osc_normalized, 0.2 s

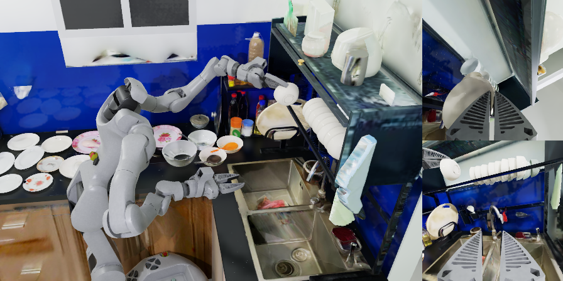R 368 -229 379, 98 7 -19, 4 -99 -15, 41. L 685 -17 665, 52 -86 -3, -42 -28 86, 6. Camera -217 -1385 1468, 31 77 -56, 93 -37 0

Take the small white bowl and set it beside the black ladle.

[0.029, 0.011, -0.003, -0.031, -0.039, 0.023, 0.31, -0.067, 0.030, -0.015, 0.032, -0.036, -0.011, 1.00]
